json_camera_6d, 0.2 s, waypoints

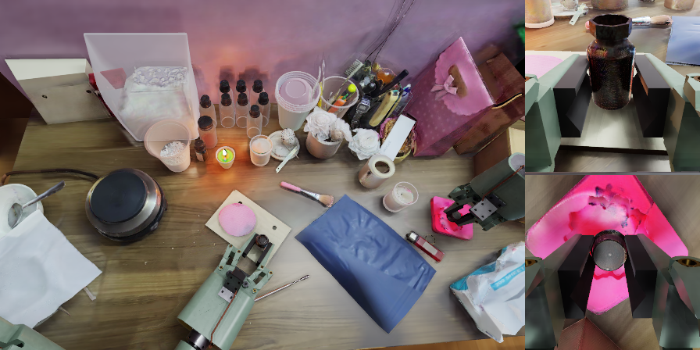R 428 86 639, -6 42 90, -61 -73 30, 19. L -5 144 594, 50 -62 61, 85 50 -18, 24. Camera 626, 5 -42 -91
{"right": {"position": [0.428, 0.086, 0.639], "rotation": [-0.791, 0.534, -0.299, -0.609, -0.733, 0.303], "gripper": 0.019}, "left": {"position": [-0.005, 0.144, 0.594], "rotation": [0.192, -0.601, -0.776, 0.846, 0.502, -0.179], "gripper": 0.024}}

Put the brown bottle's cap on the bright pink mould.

{"right": {"position": [0.428, 0.086, 0.641], "rotation": [-0.792, 0.533, -0.297, -0.608, -0.730, 0.312], "gripper": 0.038}, "left": {"position": [-0.005, 0.143, 0.593], "rotation": [0.183, -0.601, -0.778, 0.848, 0.497, -0.185], "gripper": 0.015}}
